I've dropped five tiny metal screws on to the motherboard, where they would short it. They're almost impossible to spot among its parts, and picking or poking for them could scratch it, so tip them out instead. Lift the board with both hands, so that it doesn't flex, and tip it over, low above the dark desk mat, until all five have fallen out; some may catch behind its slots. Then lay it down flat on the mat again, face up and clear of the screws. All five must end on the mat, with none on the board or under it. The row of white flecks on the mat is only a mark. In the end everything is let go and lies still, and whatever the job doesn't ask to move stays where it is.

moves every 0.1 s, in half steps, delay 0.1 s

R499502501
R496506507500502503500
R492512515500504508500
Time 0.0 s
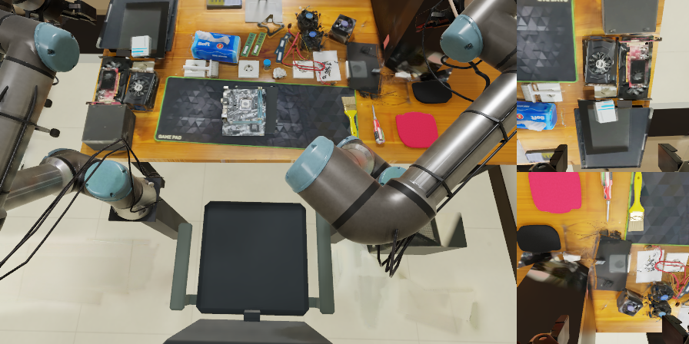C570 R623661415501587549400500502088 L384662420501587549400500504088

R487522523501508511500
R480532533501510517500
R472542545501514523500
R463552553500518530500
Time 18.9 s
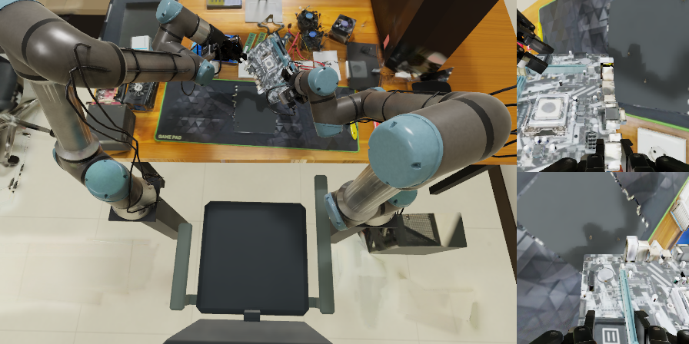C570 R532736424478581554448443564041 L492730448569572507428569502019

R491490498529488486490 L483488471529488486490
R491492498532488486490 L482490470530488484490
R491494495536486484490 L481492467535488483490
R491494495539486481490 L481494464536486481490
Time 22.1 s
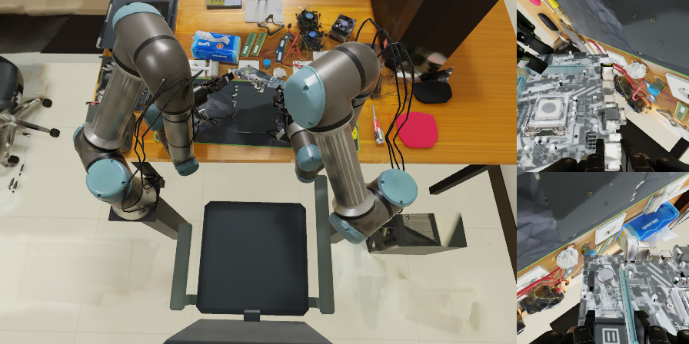C570 R528730416479520596418443494041 L481725426576512563447569550019

R498502493507500498490 L502506491507500498490
R498502493507500498490 L502506491507500498490
R498502493507498498490 L502506491508500497490
R498502493507498498490 L502506491508502497490
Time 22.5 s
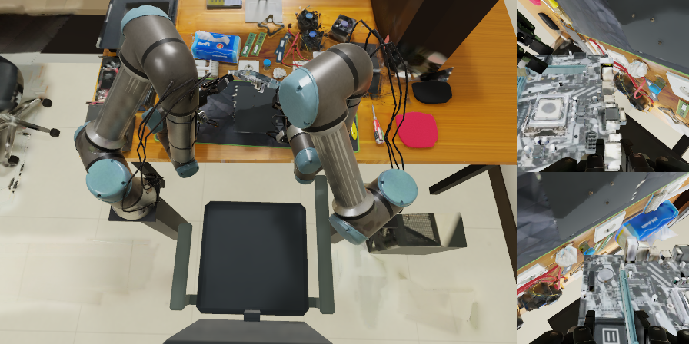C570 R528730416479517596418444493041 L481725425576509564448567552019

R500502494507498498490 L502504491506502497490
R498500496 L503504494
L504504496
L503502497
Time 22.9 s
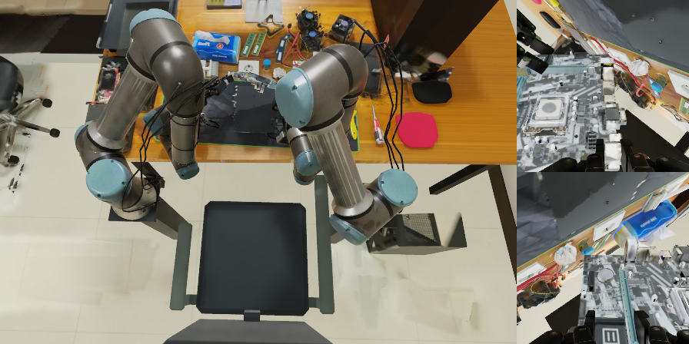C570 R528730415479515597418444491041 L481725424577507564449567554019

L504502498
L504502498
L504502498
L503502497
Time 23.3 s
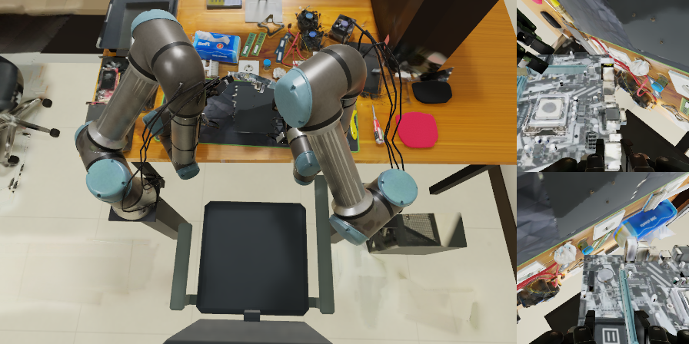C570 R528730415479514597417445490041 L481725424577506564449567555019

hold
R500494506489500503490 L506496505490500505490
R503490511480500507490 L508488515482500508490
R505488518472500510490 L512484522472500510490
R507486522468500511490 L513480528468502511490
R508486524465500512490 L515480528465502512490
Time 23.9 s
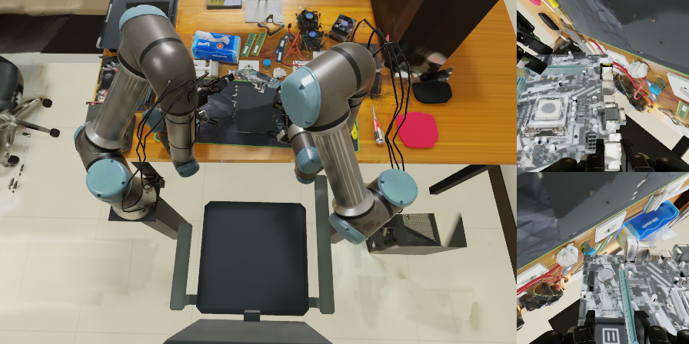C570 R528730416479520596418443494041 L482725426576512564447568550019

R510488522464500513490 L515482528464502510490
R510490522464500513490 L517484529462502512490
R510492522461500513490 L518486530462502512490
R512494522461500513490 L518488530462502512490
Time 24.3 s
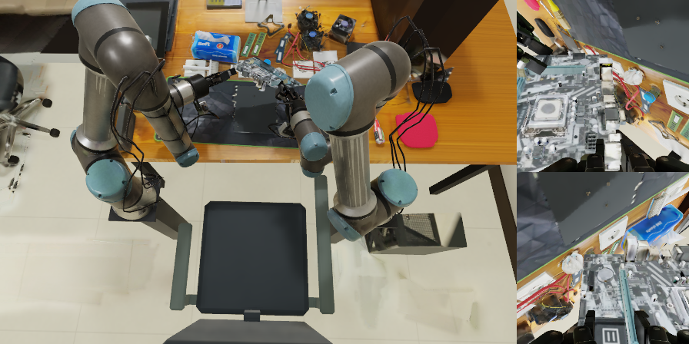C570 R530728419479533592421439503041 L483723430576525561444572540019

R512496522461500513490 L520490532459502512490
R512498522460500515490 L521492530459502512490
R514500523458500516490 L523492531458502513490
R514502523458500516490 L523494531458502513490
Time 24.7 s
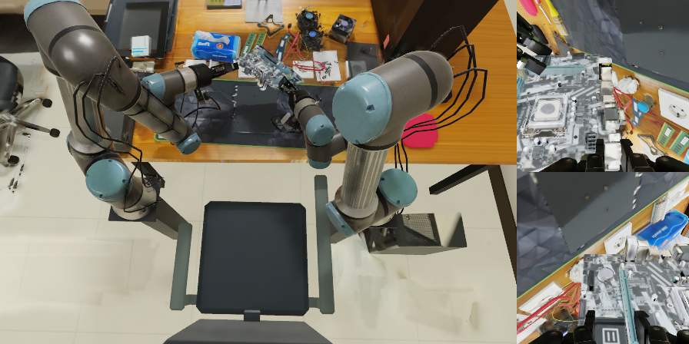C570 R532728422477546586424436514041 L486722434574538555440575528019

R512502522460500515490 L523496531459502512490
R511502518467500513490 L520496526465502509490
R509502517468500511490 L517498523468502509490
R509502514471500511490 L517498520469502507490
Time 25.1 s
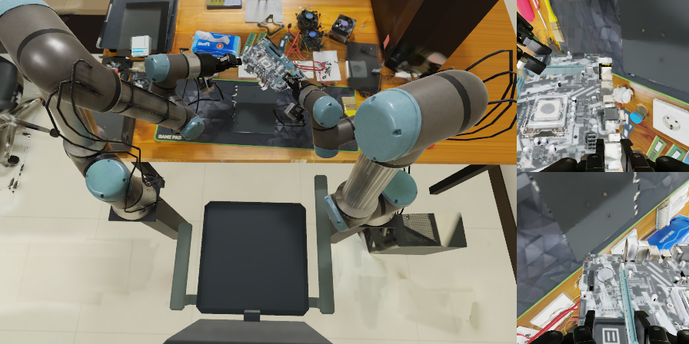C570 R534729425475558577428436525041 L488722438572551548436575516019

R509504514471498511490 L517500520472502507490
R508502512475498510490 L515500516475500507490
R506502511478500510490 L515500516478500507490
R506502511479500508490 L513500515479500505490
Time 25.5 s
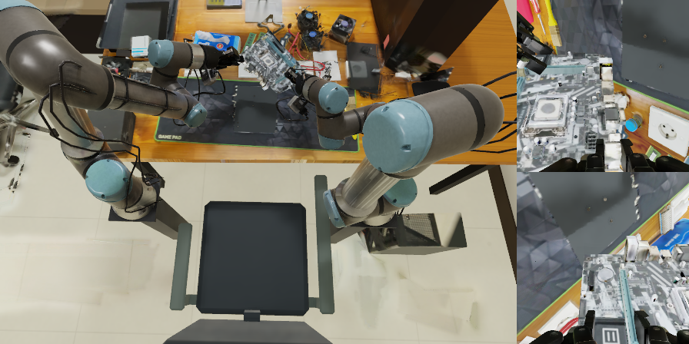C570 R535729427472565571430436531041 L489723440570558542434575508019

R505502510479500508490 L512500514479500505490
R505502510482500508490 L510500512482502505490
R505502507482500508490 L510500509482502505490
R505500507485500508490 L510498509483502504490
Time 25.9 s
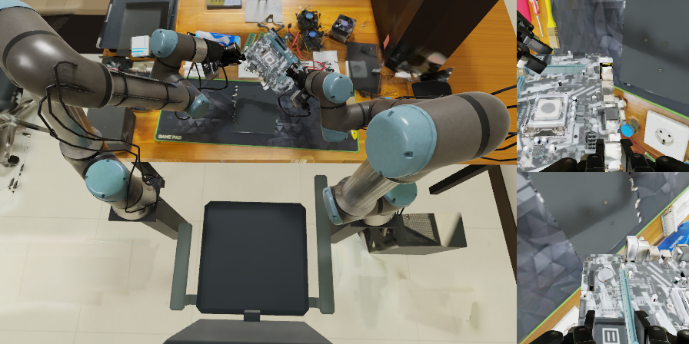C570 R536730428470571564432437538041 L491723443568564536432573501019

R503500506487500505490 L510498507487502502490
R503500506489500506490 L509498505487500502490
R502500504490500505490 L509498505490500502490
R502500504490500505490 L507500504490500502490
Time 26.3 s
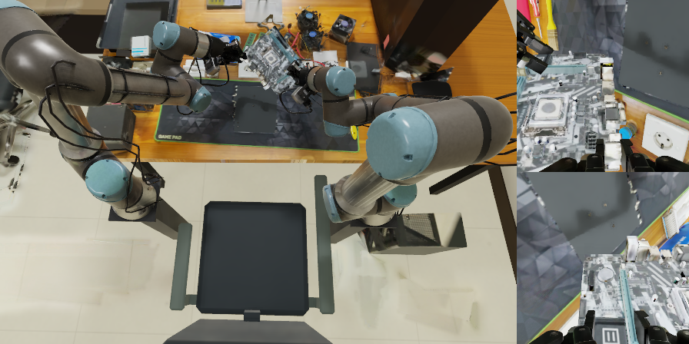C570 R537731429469573560433438541041 L492723444567567532430572497019

R502500504490500505490 L507502504490500502490
R502500504490500505490 L507502504490500502490
R502500504490500505490 L507502504490502502490
R502498504492500503490 L506500503490502502490
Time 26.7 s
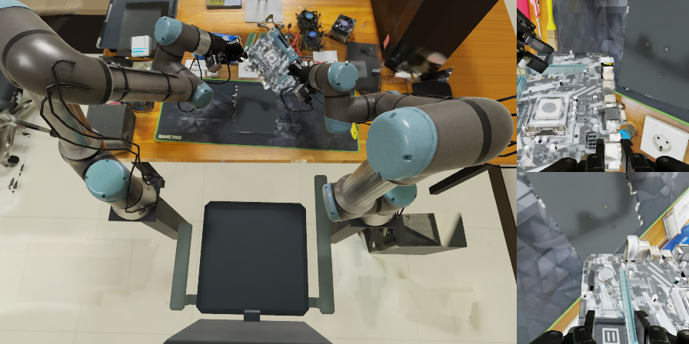C570 R537731430468575557434439544041 L492724445567568530430571494019

R501498501492500503490 L506500503490502502490
R501498501492500503490 L506500503490502502490
R501498501492500503490 L506500503492500503490
R502500504492498503490 L506502503492500503490
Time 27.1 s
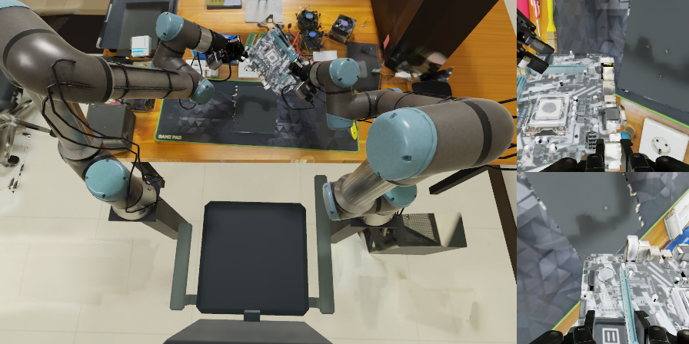C570 R538731430467577555435440546041 L493724445566570527429570492019

R502500504492498503490 L506502503492500503490
R502500504492498503490 L506502503492500503490
R500498503494500503490 L506500503493500502490
L504500501
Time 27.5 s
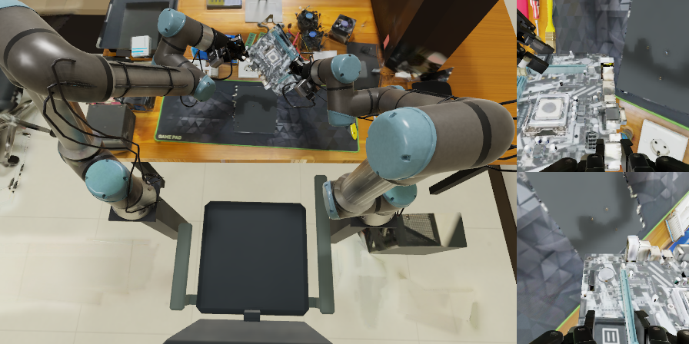C570 R538732431466579552435441548041 L494724446565572525428569490019

hold
R499496499
R499496499
R499496499
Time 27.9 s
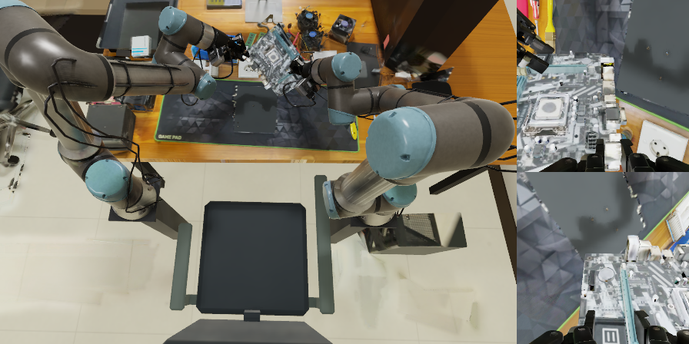C570 R539732431466579551436441549041 L494724446565573524428568489019

R497496497
R497496497
R501502487492504506490 L508500494492506503490
R505506477485508511490 L515502489485508508490
R507510466478510515490 L522504488478512512490
R508510467480510517490 L521502486479512514490
R508512464477512517490 L523506486477514514490
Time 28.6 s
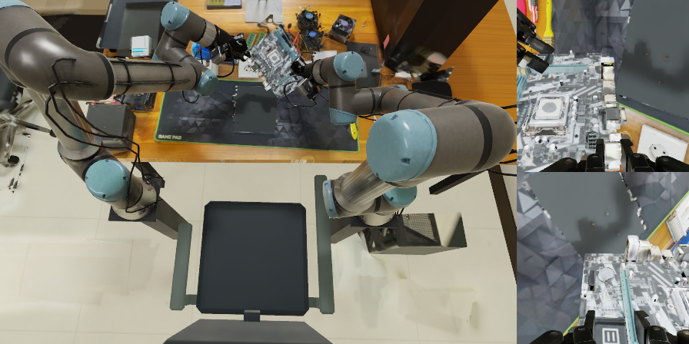C570 R539732429465580548439442553041 L495725446563575519425565487019

R508514461475512518490 L525508485475514515490
R509516460474514520490 L528510485473516518490
R508514464477512517490 L525510488475514515490
R508516461475514518490 L526512486475514515490
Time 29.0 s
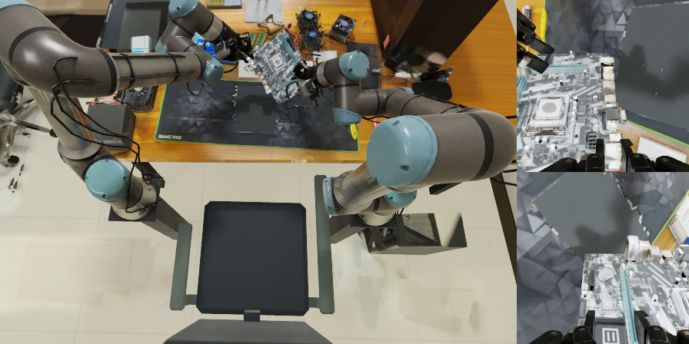C570 R541734425462582542445443562041 L498726445559581508421559486019

R508518461475514518490 L526514486474514517490
R509520460474514520490 L529518486474514517490
R508518464477514517490 L526516486475512515490
R508520464477514517490 L528520487475512515490
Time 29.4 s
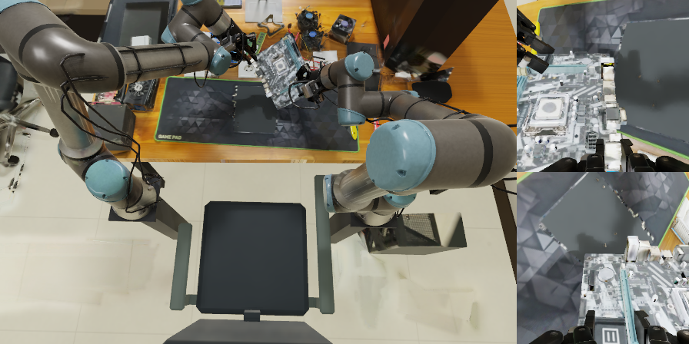C570 R542737420458583536453446570041 L501728444553585496416552484019

R508522464475514518490 L528522487474514517490
R510524463473514518490 L529524486474514517490
R508520464477512517490 L526522486475514515490
R508522464475514518490 L528524487475514515490
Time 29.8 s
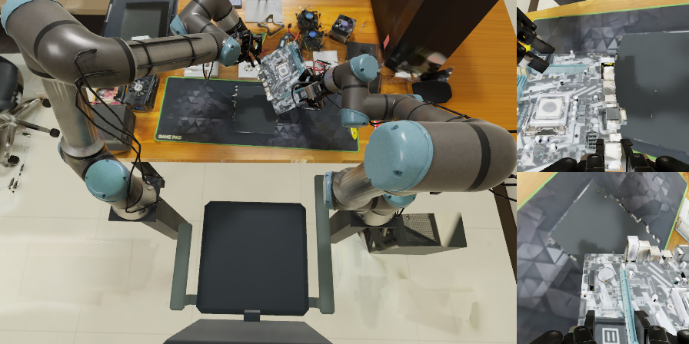C570 R543740416454584530461451578041 L504730442547587485412544484019

R508524464475514518490 L529528486475514515490
R508526464473514518490 L531530487474514517490
R508524467475514515490 L528528487475512515490
R508524467475514515490 L528530487475512515490
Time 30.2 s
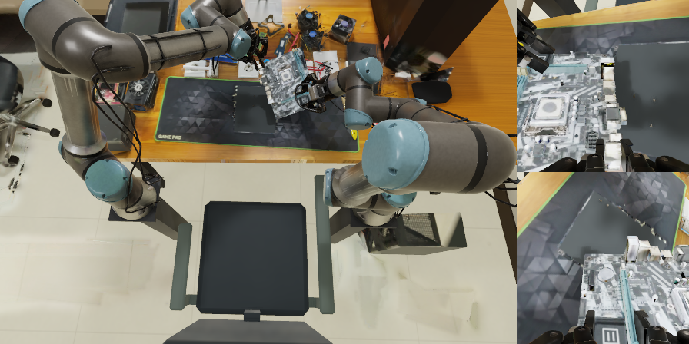C570 R544742412450583524468457584041 L508734441540588473408537485019

R507526469477514517490 L528532487475512515490
R508526467477514517490 L528534487475514515490
R507526469475514518490 L528534487475514515490
R507528469475514518490 L528536487477514517490
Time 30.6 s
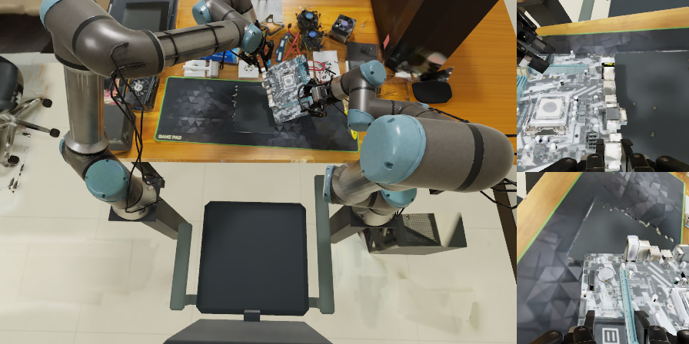C570 R545746408446582519475463590041 L511738440533587463405530486019

R508528470475514518490 L528538487477514517490
R507528471475514515490 L528538487477512517490
R507528471475512515490 L526538489475512515490
R507522477479510514490 L522532490479510514490
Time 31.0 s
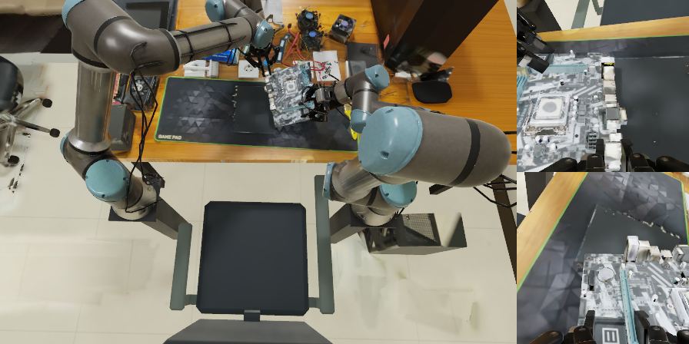C570 R546749405441580514483471594041 L514742439524585453403522489019

R506522478479510514490 L522532490481510512490
R506522478479510514490 L522532490481510512490
R505524477479512514490 L522534490479510514490
R506526476479512514490 L524536489479512514490
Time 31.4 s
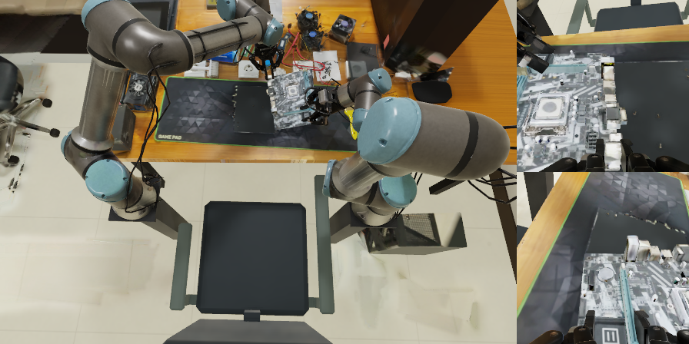C570 R547752402437577510488478597041 L517746439518582445402516492019

R505524477481512512490 L522534490481510512490
R506524478482512514490 L521534489481510512490
R505522480482510514490 L519532491481510512490
R503522481482510514490 L519532491482510511490
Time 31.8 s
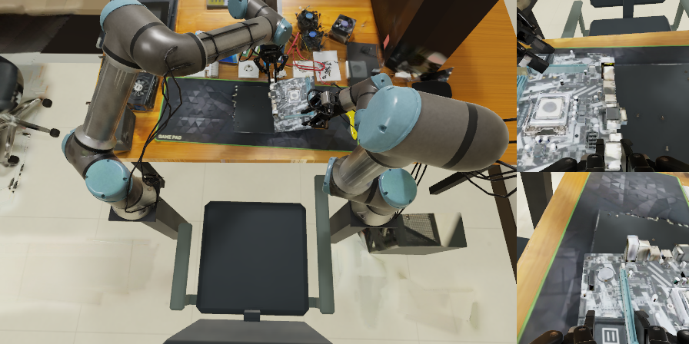C570 R548755400434575507493485599041 L520751438511578438401510495019

R504520484484510512490 L517530491484508512490
R504518484485508511490 L515528492485508511490
R502516486485508511490 L515526492486508509490
R504514487486508509490 L514524494488506508490
